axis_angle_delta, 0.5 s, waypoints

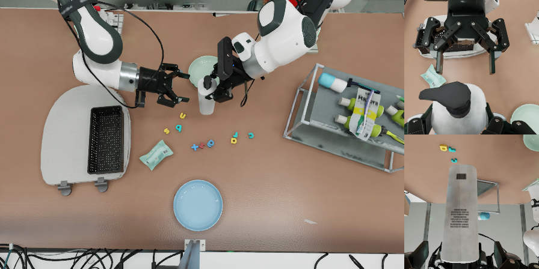R 464 -20 306, 1 94 -35, -100 1 0, 89. L 471 44 318, -1 -67 -75, -100 1 0, 67. Camera 882 21 1035, -33 0 -95, 0 100 1

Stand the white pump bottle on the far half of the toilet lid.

right position: 0.3 6.6 -2.3; rotation: -0.73 0.66 -0.17 0.6
left position: -0.3 0.1 0.3; rotation: -0.98 0.13 -0.11 0.5; gripper: 2.6
